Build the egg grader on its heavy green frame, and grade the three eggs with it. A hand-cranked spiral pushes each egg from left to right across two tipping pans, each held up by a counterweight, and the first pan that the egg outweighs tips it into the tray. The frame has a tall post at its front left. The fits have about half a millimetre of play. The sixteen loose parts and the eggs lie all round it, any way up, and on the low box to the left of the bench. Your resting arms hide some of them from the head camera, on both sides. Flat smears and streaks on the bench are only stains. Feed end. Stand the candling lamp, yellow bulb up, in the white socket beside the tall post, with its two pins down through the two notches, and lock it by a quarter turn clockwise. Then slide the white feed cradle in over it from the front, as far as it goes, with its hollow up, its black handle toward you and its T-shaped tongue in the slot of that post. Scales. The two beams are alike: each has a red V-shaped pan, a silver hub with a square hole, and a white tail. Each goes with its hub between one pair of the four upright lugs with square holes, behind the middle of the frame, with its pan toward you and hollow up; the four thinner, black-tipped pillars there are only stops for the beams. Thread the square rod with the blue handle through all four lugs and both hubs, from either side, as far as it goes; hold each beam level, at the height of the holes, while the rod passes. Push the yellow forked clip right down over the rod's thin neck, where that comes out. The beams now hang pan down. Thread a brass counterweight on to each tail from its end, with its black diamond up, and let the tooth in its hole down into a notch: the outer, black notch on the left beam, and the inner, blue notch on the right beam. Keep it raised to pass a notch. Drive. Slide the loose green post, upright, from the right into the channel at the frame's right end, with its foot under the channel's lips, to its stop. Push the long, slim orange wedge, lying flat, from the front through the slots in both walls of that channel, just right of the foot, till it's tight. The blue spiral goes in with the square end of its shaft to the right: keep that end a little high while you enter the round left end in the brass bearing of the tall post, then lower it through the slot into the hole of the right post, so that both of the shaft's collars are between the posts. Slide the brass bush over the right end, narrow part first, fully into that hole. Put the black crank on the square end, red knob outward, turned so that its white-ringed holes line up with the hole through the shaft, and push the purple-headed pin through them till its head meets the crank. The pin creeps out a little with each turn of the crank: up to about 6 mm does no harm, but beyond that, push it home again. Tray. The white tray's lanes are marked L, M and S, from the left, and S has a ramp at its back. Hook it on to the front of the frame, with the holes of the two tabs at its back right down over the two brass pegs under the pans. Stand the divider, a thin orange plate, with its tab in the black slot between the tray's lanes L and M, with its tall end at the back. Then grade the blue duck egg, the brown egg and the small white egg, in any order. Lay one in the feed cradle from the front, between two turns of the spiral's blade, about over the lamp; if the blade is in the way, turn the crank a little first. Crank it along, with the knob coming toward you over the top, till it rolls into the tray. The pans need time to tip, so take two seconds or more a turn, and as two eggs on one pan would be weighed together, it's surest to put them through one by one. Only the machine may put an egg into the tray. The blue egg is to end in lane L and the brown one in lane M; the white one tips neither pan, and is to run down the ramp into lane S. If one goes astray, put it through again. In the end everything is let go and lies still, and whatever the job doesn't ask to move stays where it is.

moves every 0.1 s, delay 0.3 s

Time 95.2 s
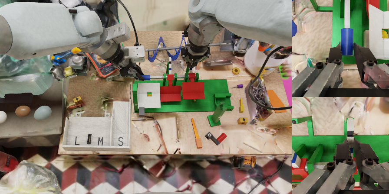C564 R536693373500600508600499501008e582570305 L495693361550587501502500400018e423567303

L506500501
L506500501
L507500501
L506500501
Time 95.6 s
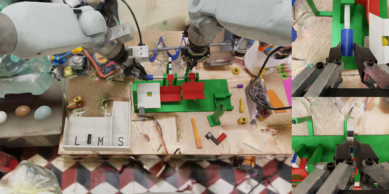C564 R536693373500600508600499501008e582570305 L498693361550587501501500400018e424567304

L506500501
L507501501
L506501501
L505501501
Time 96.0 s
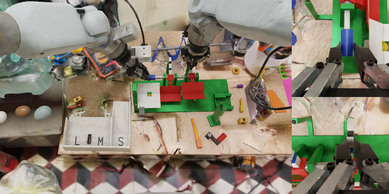C564 R536693373501600508600499501008e582570305 L500693361550587501502500400018e425567304

L506501501
L505500501
L505501501
L506501501
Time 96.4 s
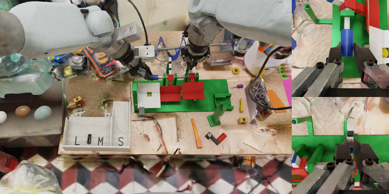C564 R536693373500600508600499501008e582570305 L503693361550587501501500400018e427568305

L505501501e500506499
L504501501e499506498
L505501501
L503501501
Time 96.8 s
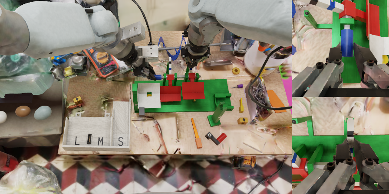C564 R536693373500600508600499501008e582570305 L506693361550587501501500400018e428568305

hold
hold
hold
hold
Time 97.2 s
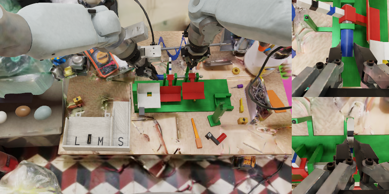C564 R536693373500600508600499501008e582570305 L507693361550587501502500400018e428569305

L500501500
R499500500
R499500500500500500514 L500501500500500500514
R499500500500500500510 L500501500500500500510
R500500500500500500508 L498501501500500501507
R503501501 L495501503
R503501501 L495501504
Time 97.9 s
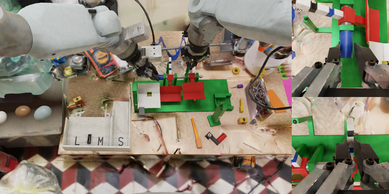C564 R535693372500600508600500500016e582570305 L508692360551586500501499400026e428569305

R503501501 L494501504
R503501500 L494501504
R503501500 L494501504
R503501500 L494501504
R503501500 L495501504
R503501500 L495501503
R503501501 L496501503
R503501500 L496500503
R502501500 L496500503
R502501500 L496501503
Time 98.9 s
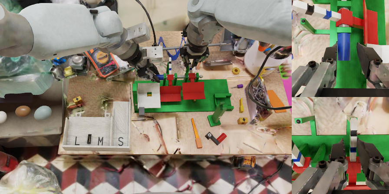C564 R535693372500600508600500501017e582570305 L508693360550586500501499400027e429569305

R502500500 L496501502
R502500500 L496501502
R502501501 L496501502
R502501501 L497501502
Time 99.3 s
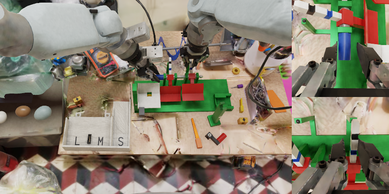C564 R535693372500600508600500501017e582570305 L508692360550586500501499400027e428569305

R502500501 L497501502
L497501502
R502501500 L497501502
R502501500 L498501502
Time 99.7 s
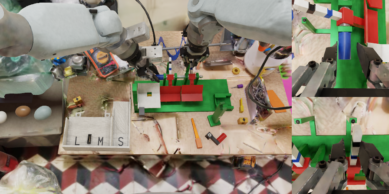C564 R535693373500600508600500500017e582570305 L508692360550587500501499400027e428569305

R502500500 L498501502
R502500500 L497501502
R502501500 L497501502
R502501500 L498501502
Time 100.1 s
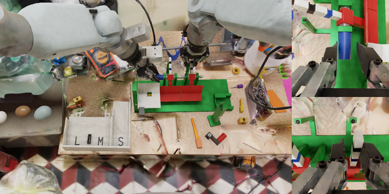C564 R535693372500600508600500501017e583569305 L508692360550587500501499400027e427568305

R502500500 L498501502
R502500500 L497501502
R502500501 L497501502
R502501501 L498501502
R502500501 L498501502
R502500500 L497501502
R502501500 L497501502
R502501500 L498501502
R502500501 L498501502
R503486500 L489488502
R503471499 L482476502
R506463497502500499500 L478468504502501502500
R508464492504500499500 L480468500503504503500
R513472482505499500519e542484486 L483474497503507506519
R517477477507499501519e547488481 L484480498504508508519
R519480473508500501515 L487483498505509509515
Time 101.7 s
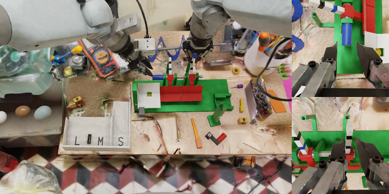C564 R537681371501599511600499500017e591563303 L500681361548588501499502400027e422560304

R510487481504499500505 L492490498503505505506
R511490480504499500500 L489497496503505505500e495494498
R518487479507500500500 L482501494504507507500
R525486472508500500500 L482498495504508508500
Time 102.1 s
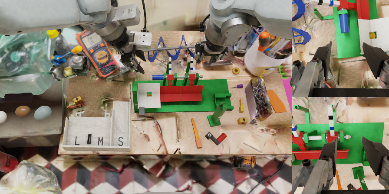C564 R544673363500598519600500500036e607557296 L495674361539592502488507401046e420551303

R513491479505499500500 L489498497503505505500
R514496478505499500500 L486503495503506506500
R520497477507500500500 L481507493504508508500
R526500468507500500500 L478507493505508508500
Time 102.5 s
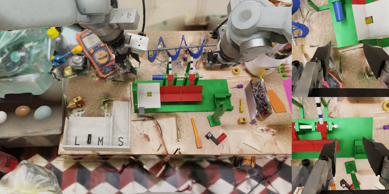C564 R551669354500596528600500500036e618554288 L489674359531595503478510403046e418547303

R514500477505500500500e522506476 L487505494503505505500
R514504476505500500500e520508475 L485506494503505506500
R518504476507500501500 L480508494505508508500
R525508467507500501500 L477510491505509508500
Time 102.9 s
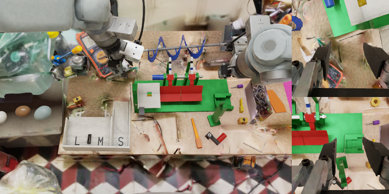C564 R559668346501593538600499500036e628554277 L482676356522597505468512406046e418544303

R515506478504500500500 L486507493503505505500e495500498
R511515480504500500500 L484507493503505506500
R514520484508500500500 L479509492505509508500
R518527475505501500500 L478510490504509508500
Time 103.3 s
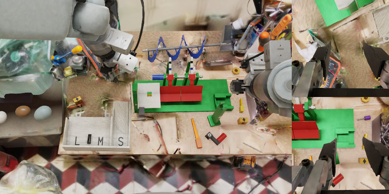C564 R565669339500588547600500500036e635556268 L475679354513599509458514411046e418542302

R515528478505501500500 L475511489505509509500
R514529483506501500500 L471513490507511511500
R512524484503501499500e503515490 L480510489504508508500
R512521487503500499500e503515490 L480510488503508508500
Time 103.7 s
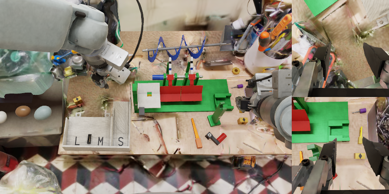C564 R570676332499582557600501500036e638561262 L465683352503599516445515418046e417541302

R512521491506500500500 L473511492506511510500
R512519490503501499500 L479510490504508507500
R511519488502501499500 L481510489504508507500
R508517493505500500500 L477510492506510509500
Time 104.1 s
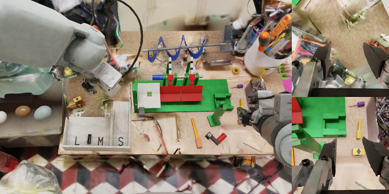C564 R573685328499577563600501500036e638566259 L455687348492597524432513428046e418540302

R509517490 L483509489502506507500
R508515491502500499500 L486509490502505506500
R506512495503500500500 L484507496504507506500
R507513492 L484509491502506505500
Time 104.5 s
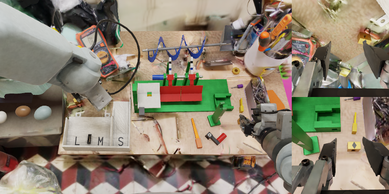C564 R577692323500575566600501499036e638570258 L447691344485594530424508436046e420541303

R507510495502500499500 L488507493502505505500
R505508497503500500500 L491505497503505505500
R506511494 L491506495502504504500
R505508496501500499500 L492505496501503503500
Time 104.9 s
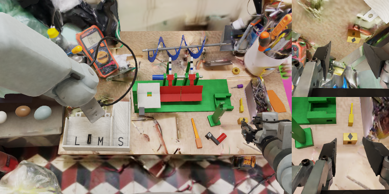C564 R578695322500572569600501499036e637572258 L442693343480591537418505443046e422542304

R502504499e501507493 L494505498502503503500
R502502499e502505492 L495506501502504503500
R503500500 L495508499501504503500
R503500500 L494506501502503503500
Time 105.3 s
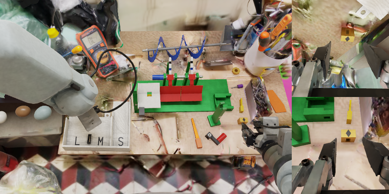C564 R579697321500571570600501499036e637574258 L439695342478589540416503447046e424543305

R503501500 L496504502502502502500
R502501500 L498502502
R502501500 L499500503
R502500500 L499500503
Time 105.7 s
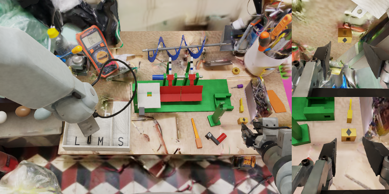C564 R579698321500571570600501499036e637575257 L437697341476587542413500451046e426546306

R502500501 L499500502
R502500501 L499500502
R502500501
R502500500
R502500500
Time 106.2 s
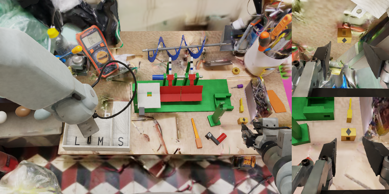C564 R579698321500571570600501499036e637576257 L437697342476587543413500451046e426546306

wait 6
R500507506
R500513511
R499511510
R500509508
R499508507
R499508507e497509499
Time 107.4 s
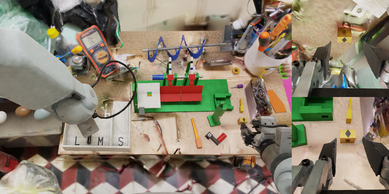C564 R580701323500571570600500499036e636577258 L437697342476587543413500451046e426546306

R499506505e499508497
R499505504
R499505505
R498506506
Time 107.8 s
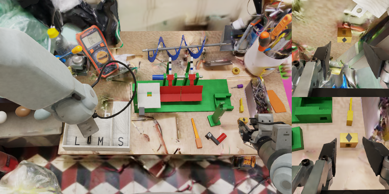C564 R580704326500571570600500499036e634579259 L437697342476587543413500451046e426546306

R499506505
R499504503
R499502501500501501464
R498502499500501501464
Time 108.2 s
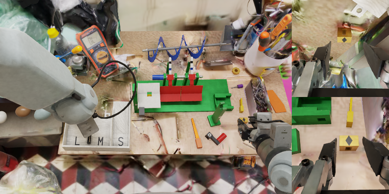C564 R580706328500571570600500499036e634581259 L437697342476587543413500451046e426546306

R498501499500500500473
R498501499500500500474
R498501499500500500474
R498501499
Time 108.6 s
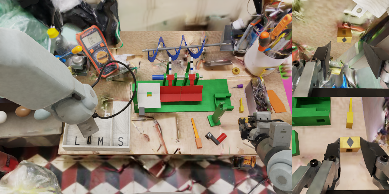C564 R580706329501571571600501498027e633581260 L437697342476587543413500451046e426546306

R498501499e501502496
R498501499e501502496
hold
hold
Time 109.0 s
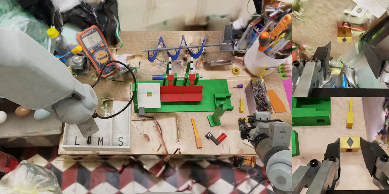C564 R580706329501571571600501498027e633582260 L437697342476587543413500451046e426546306

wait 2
R499488500
R498475501
R491459511505499501490
R485451518508499501490
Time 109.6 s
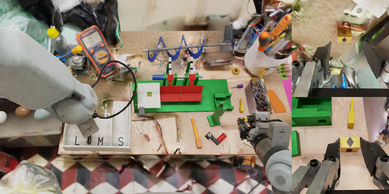C564 R580705328501571570600500498027e634581258 L437697342476587543413500451046e426546306

R482448520508500501490
R481445521509499501490e507490490
R480444521509499502490e507492489
R482446519508500502490
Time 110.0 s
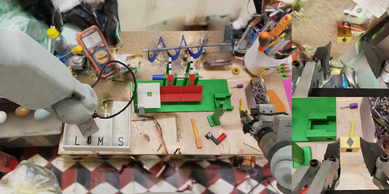C564 R577689333501566575600500499027e637576256 L437697342476587543413500451046e426546306

R479447523509499501490
R477446526510499501490
R475463528509499501490
R473478529508499501490
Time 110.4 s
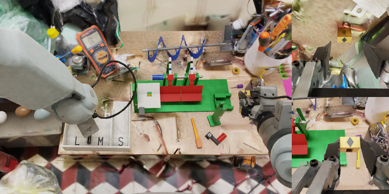C564 R570668341500557582600500500027e638573255 L437697342476587543413500451046e426546306

R475487529507499500490e486518519
R477491530507500500490e484519518
R476496530506500501490
R476499529506500501490
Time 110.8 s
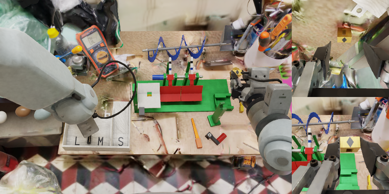C564 R560657351499548588600500501027e635575261 L437697342476587543413500451046e426546306

R478504529507500500490
R478511527506500500490
R485511520504500500490
R487513520505500500490
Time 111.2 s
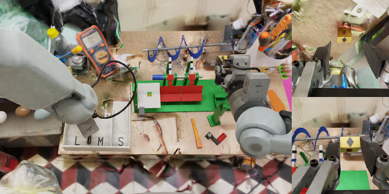C564 R551657362498540592600501502027e627582269 L437697342476587543413500451046e426546306

R485518522506500500490
R483522520505500500490e475527507
R487521518505500500490e477526503
R495512511503501500490
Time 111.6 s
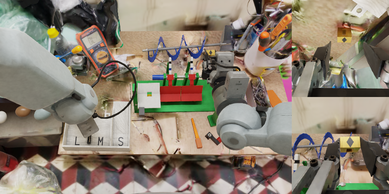C564 R544664370498534594600501502027e619590274 L437697342476587543413500451046e426546306

R495510510503500500490
R492509512504500501490
R493509509
R495507507
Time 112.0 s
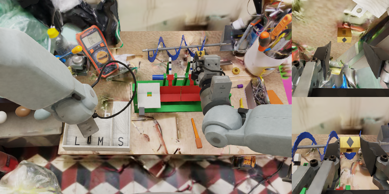C564 R541670375498529596600500502027e611597276 L437697342476587543413500451046e426546306

R495505508502500500490e492512496
R494505507e491514495
R497505505
R497503506502500500490
